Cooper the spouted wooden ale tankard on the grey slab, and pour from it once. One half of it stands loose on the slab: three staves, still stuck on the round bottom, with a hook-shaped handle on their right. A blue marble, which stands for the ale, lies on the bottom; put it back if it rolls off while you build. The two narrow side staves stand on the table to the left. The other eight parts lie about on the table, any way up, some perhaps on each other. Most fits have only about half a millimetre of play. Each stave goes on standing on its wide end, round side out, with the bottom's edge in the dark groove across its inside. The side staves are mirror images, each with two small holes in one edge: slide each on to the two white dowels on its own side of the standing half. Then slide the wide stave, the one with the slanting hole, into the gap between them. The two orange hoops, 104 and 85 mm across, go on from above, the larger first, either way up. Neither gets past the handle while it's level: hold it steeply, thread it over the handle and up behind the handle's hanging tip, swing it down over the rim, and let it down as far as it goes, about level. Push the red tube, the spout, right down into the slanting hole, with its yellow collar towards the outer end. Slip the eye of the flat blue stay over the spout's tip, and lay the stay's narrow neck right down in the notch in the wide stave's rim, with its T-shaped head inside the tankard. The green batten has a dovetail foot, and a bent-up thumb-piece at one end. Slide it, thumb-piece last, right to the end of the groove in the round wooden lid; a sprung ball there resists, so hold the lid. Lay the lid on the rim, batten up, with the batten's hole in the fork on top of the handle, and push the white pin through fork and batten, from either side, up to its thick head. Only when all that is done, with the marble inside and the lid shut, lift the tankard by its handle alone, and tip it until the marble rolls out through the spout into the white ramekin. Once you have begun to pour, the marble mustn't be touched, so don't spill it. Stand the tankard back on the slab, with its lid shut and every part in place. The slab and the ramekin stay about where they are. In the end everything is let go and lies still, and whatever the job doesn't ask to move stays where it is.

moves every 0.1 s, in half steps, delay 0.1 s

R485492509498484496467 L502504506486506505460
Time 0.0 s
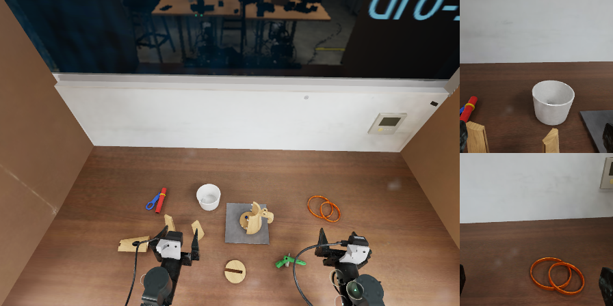C548 R586676322510503599599504490093 L465679324510507599599499490093

R471484518494468495467 L505508510473512510460
R456476524493454493485 L509504511465518515460
R440458523497444490500 L517484513469526517476
R430448522501438490500 L521480514471528518488
R429452520501436490500 L521482514471530518500
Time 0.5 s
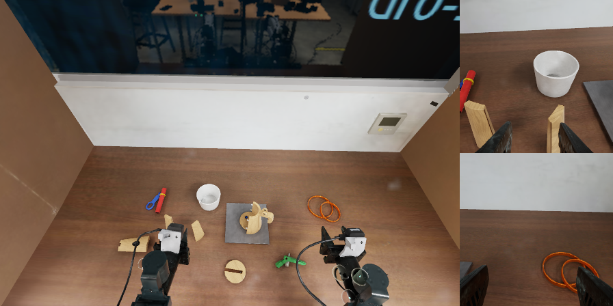C548 R583677326493512599600502507061 L464684326513532594599501486031

R431460520501436488500 L519484516472530520500
R433464518503436488500 L518482519472530520500
R435470517505436488500 L516482519472530520500
R437476517505438488500 L514480521474528520500
R439486517505438488500 L510480523475528518500
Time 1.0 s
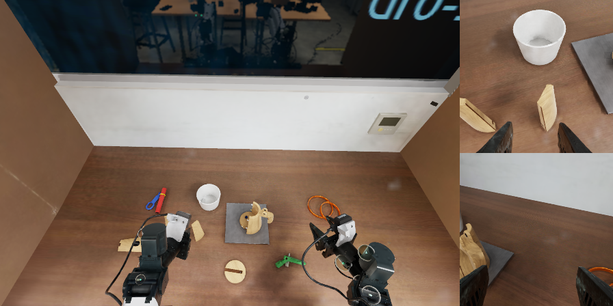C548 R573677331459519589591502542061 L467687328522561576595504470031

R443492519507440487500 L510482523475528518500
R446502521509440487500 L510484523473528518500
R448510520509440489500 L510486525473528518500
R448516520513440489500 L508484527473526518500
R446524521513440489500 L510486527474526520500
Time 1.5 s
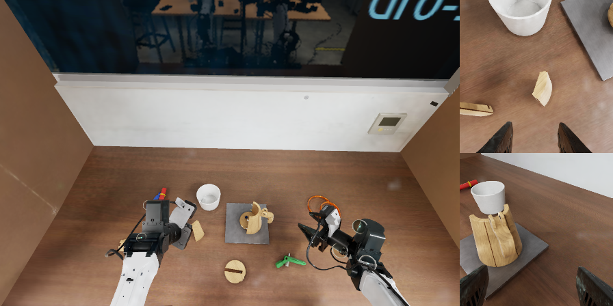C548 R565684336432528568572504570061 L468688330524582552589502455031

R446534521511440491500 L506490530474526520500
R452534520513444491500 L504492530476524520500
R465516517518456495500 L502492526485520515500
R471508516522462494500 L502492522491518513500
R473506518520468496500 L502490518491516513500
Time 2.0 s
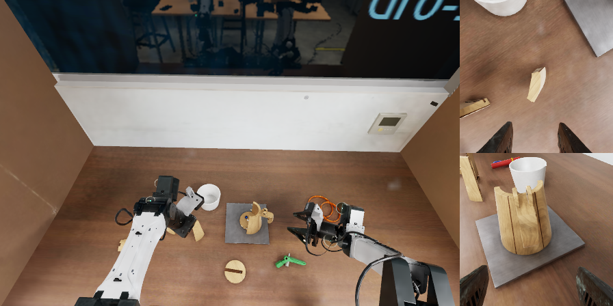C548 R557696338416533543547507588061 L469689333521593529583498444031

R473510518518470497500 L502492518491514511500
R477508516514474499500 L502494520493512511500
R481502516514478501500 L502494518495510508500
R483498515514480501500 L503494516497510506500
R487492511512486501500 L503496518487514511500
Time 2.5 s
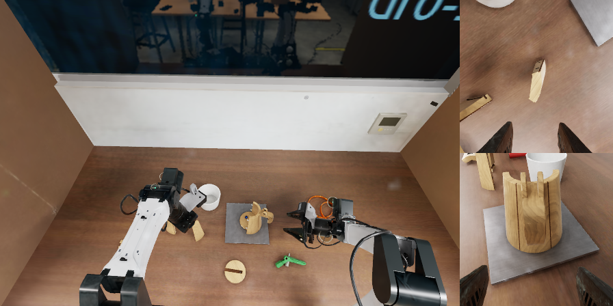C548 R554701340412535531535505594061 L469689334518596519580497440031

R489486511512490503500 L506498520475520514500
R491484511510492503500 L506502528469524517500
R493484509508494503500 L504504530469524519500
R493484509508494503500 L502500526483520513500
R493486509506494505500 L500498522497514508500
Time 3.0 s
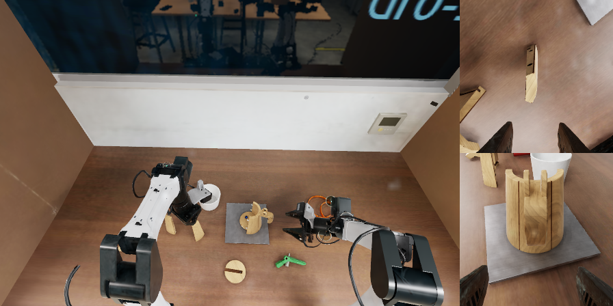C548 R553701340411535529532502595061 L470690336512599495574488434031

R493488507504494504500 L499496514502508506500
R494492504 L501496510502506504500
R498496500 L503496508502506502500
L503496510502506502500
L503498508
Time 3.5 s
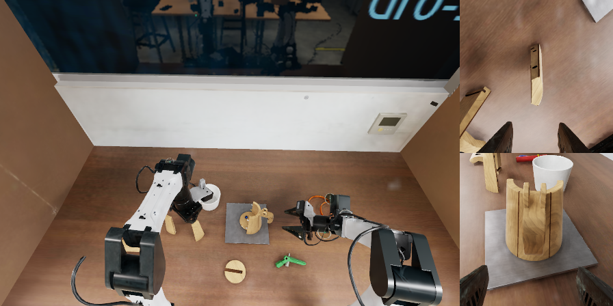C548 R552699341410533527529500596061 L470690338510599494572489432031

L502500504
hold
hold
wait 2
R492504505 L502520496
R485508507 L505538494498498500500
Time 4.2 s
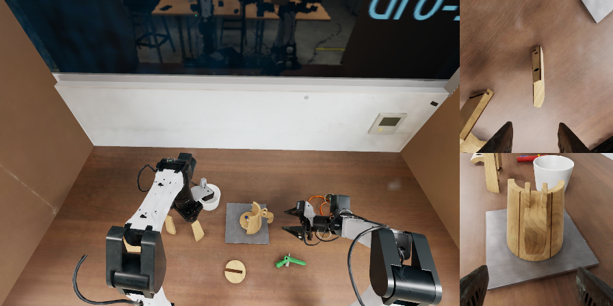C548 R552699341409533527529500596061 L470689338509599495571490430031

R478510506 L505548488
R476516502492504501500 L502550482494496501500
R478522498490504501500 L500548482494496501500
R477530492484506501500 L501546484494496501500
R477534492482506500500 L501542484496496500500
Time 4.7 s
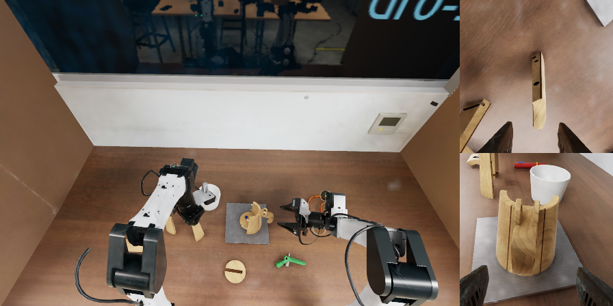C548 R548698345409530528527493596061 L471696338509599495570490430031

R477532494482506498500 L501540484496496500500
R487530491484506497500 L501530484494494501500
R489528493486508497500 L501520486494494501500
R489528493488508497500 L499516488496496500500
R487528493488506497500 L499514488496496500500
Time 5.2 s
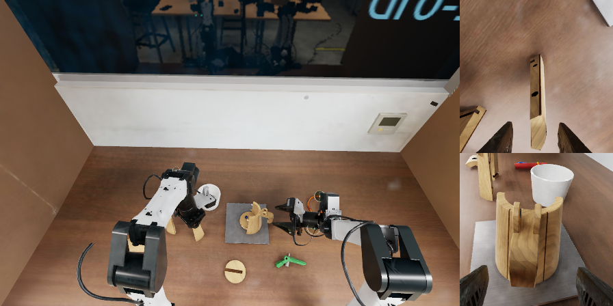C548 R544700346408529527527495596061 L472700338509599495570490429031

R487530493488506497500 L499514488496496500500
R487528493490506497500 L499510490
R487528493488506497500 L500506496
R493526491488506497500
R497524490488506497500
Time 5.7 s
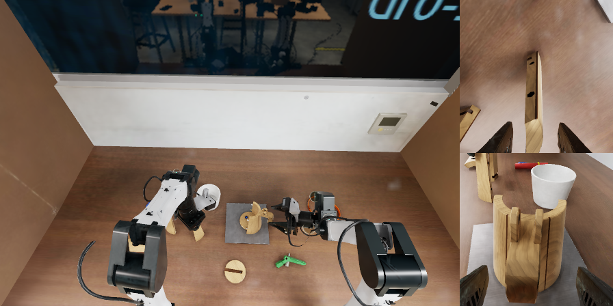C548 R541701346408530527527496596061 L472702336509599493571489431031

R501522492492506497500
R501520492492506497500
R501520490492506497500
R501520490492506497500
R501516492494504497500
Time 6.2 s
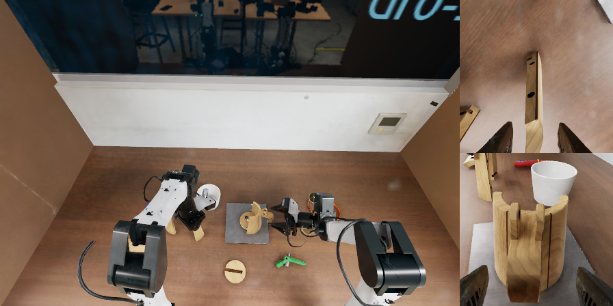C548 R541703346409530527528498596061 L472702336509599493571489431031

R502508498
R502504500
hold
hold
hold
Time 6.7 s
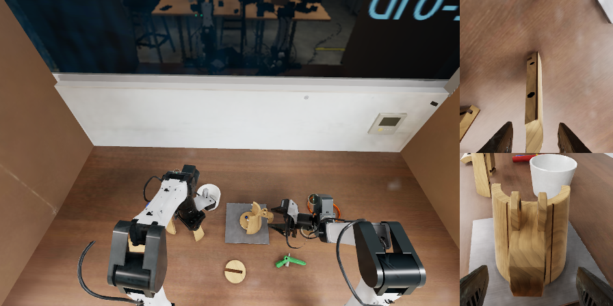C548 R541704345410532528529499596061 L472702336509599493571489431031

hold
R500500498500500500460 L500500500500500500469
R500500498500500500460 L500500500500500500469
R500500498500500500477 L500500500500500500490
R498498500500500500495 L500500500500500500490
R498498500500500500495 L504476502500506500490
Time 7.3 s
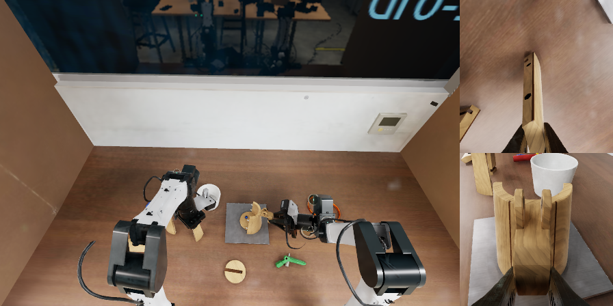C548 R541705345410532528529500596021 L472702336509599493571489431011

R500498500500500500495 L510454503500512500490
R498498500500500500505 L519452512504524500490
R498498500 L526462528508534499490
R500498498500500498500 L532478525506544499490
R500498500499500494500 L534488525504552500490
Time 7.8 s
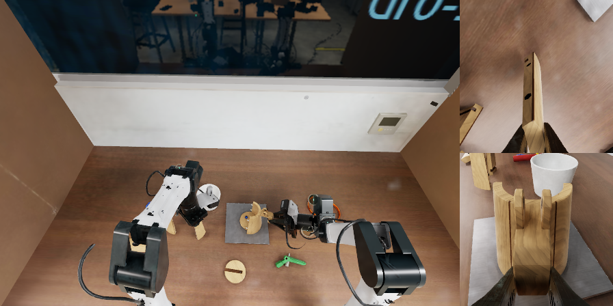C548 R541705345410532528529500596021 L475697337508599492564489424011

R500498500 L536490525504556500490
R498498504 L538488525504560500490
R500498504 L538488525504560498490
R500496504 L538488527504560498490
R500496504 L536490527504560498490
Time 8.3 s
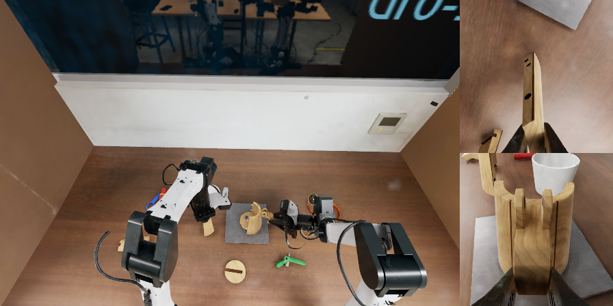C548 R541705345410534527529500596021 L483697340505599490536489407011

R500498504 L538490525504562500490
R500498504 L538490523502562500490
R501498506 L538488525502562500490
R500498504 L538490527504562498490
R500498504 L538490525504562498490
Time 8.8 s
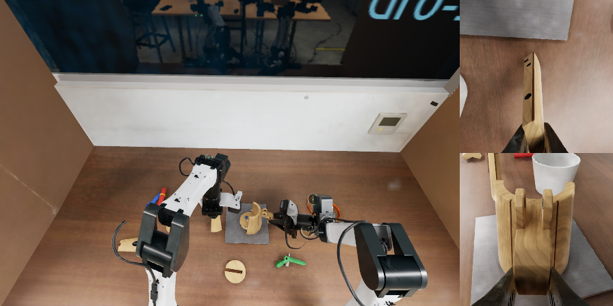C548 R541705344410534527529500596021 L491697344501599488501488401011

R500498504 L538490523502562498490
R500498504 L538490523502562498490
R500498504 L538492523502560498490
L538492523502560498490
L536494521502554500490
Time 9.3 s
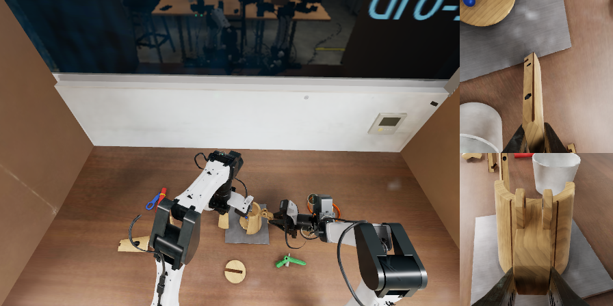C548 R541705345410535527529500596021 L499697348498599489466489407011

L532494517502550500490
L531498511502540500490
L529500508502530498490
L527502506502522498490
L525502506502518498490
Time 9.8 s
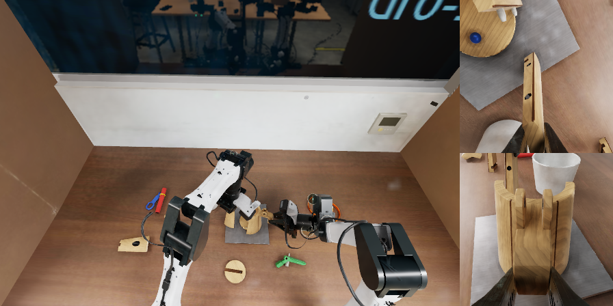C548 R541705345410535527529500596021 L505698349495599490444489418011

L521500508502514498490
L523498508502512498490
L523498508504508498490
L524498504504506498490
L520498504502506498490
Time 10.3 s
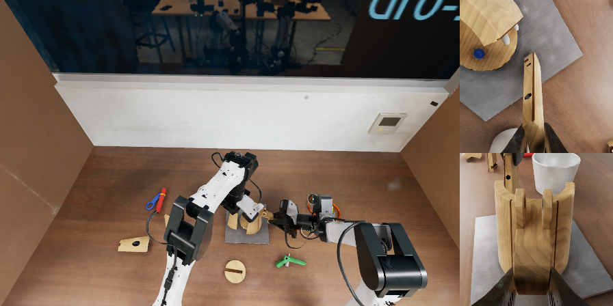C548 R541705345410535527529500596021 L508699348495599489440488421011

L514498505
L509496509
L509494511
L509494511
L506496505
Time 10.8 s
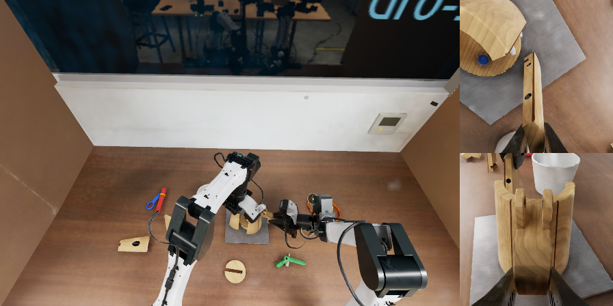C548 R541705345410535527529500596021 L510699349495599490439489422011

hold
hold
hold
hold
hold
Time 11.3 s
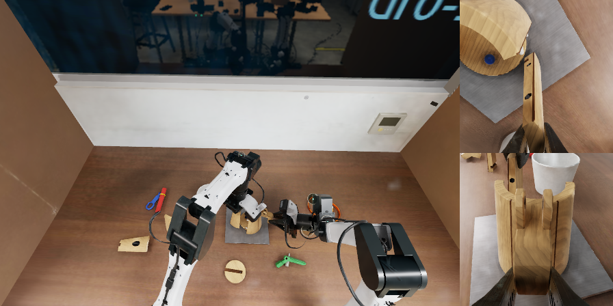C548 R541705345410535527529500596021 L510699350495599491438490422011

L500502496500502500490
L501504494498504502490
L503506492498508502490
L503508490496508502490
L503510490496510500490
L501512490496508502490
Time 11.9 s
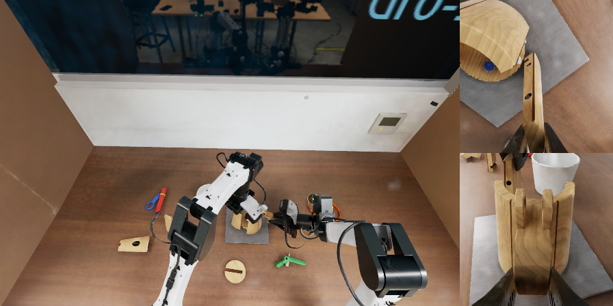C548 R541705345410535527529500596021 L511699349495599490435489425010

L501512488496510502490
L501514486494510502490
L501516486494508502490
L503516486494506502490
L505514488496504502490
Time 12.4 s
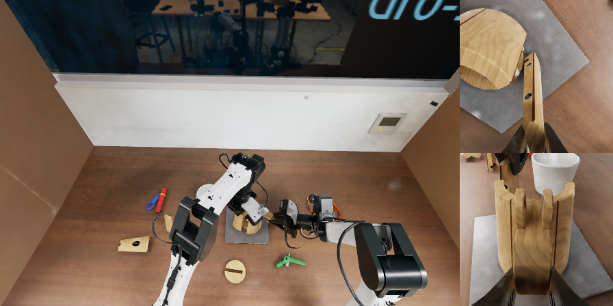C548 R541705345410535527529500596021 L513699348494599490431489429010

L509512487
L509508491
L510504497
L506502499
hold
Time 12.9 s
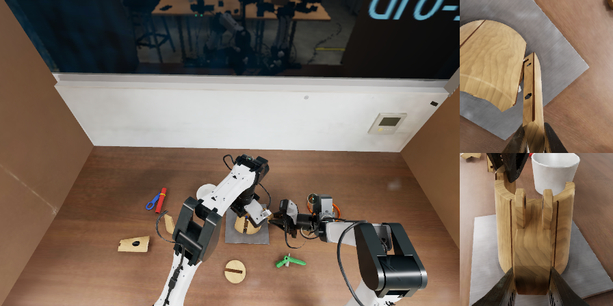C548 R541705345410535527529500596021 L515700346493599489429487431010

hold
hold
L502500504
L503498508
L504500506
L504500502
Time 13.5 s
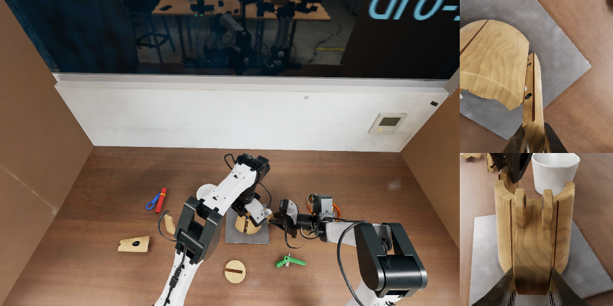C548 R541705345410535527529500596021 L515700347493599489429487431010

L504500498
L506500496
L504500496
hold
hold
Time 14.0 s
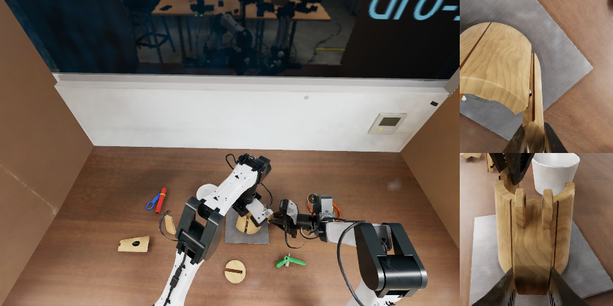C548 R541705345410535527529500596021 L516700347492599489429487431010

hold
hold
L504500498
L506500496500498496490
L508500495
L510500495
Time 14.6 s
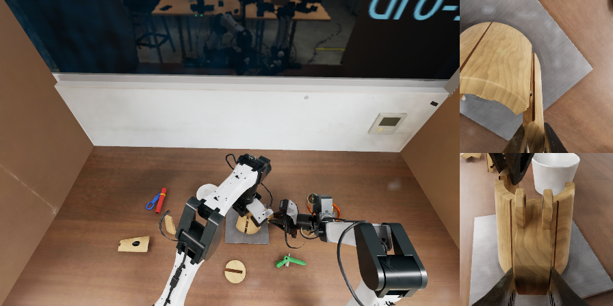C548 R541705345410535527529500596021 L516700347492599489430487430010

L511500493500498496490
L513500493
L513500493498500496490
L513500491494500497490
L515500493492500495490
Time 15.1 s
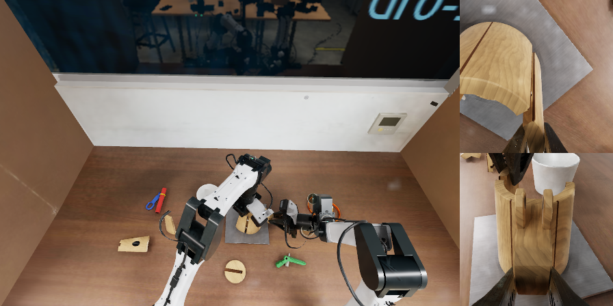C548 R541705345410535527529500596021 L516700347492599489430487430010

L515500493490500495490
L514500495495500492490
L514500495499500490490
L513500493503500490490
L513500491505500488490
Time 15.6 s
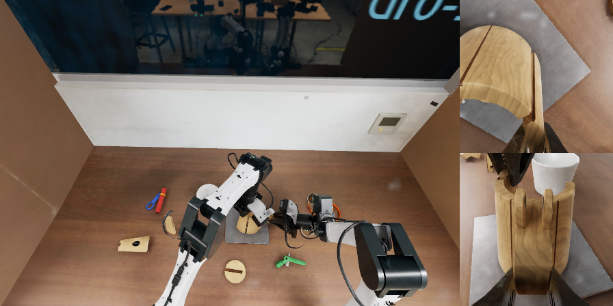C548 R541705345410535527529500596021 L517700347492599487430485430010

L513500491501500488490
L515500491497500490490
L515500491493500491490
L517500491491500491490
L517500493493500491490
